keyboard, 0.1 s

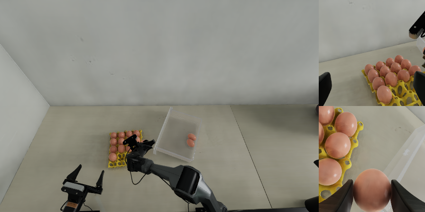R -61 844 398, 15 70 70, 81 -49 32, 42. L -287 753 223, 18 12 98, 97 13 -19, 98. Camera 968, 2 78 63, 100 -3 0

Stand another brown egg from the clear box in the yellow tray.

R> a13 s6 i1 j2 x5
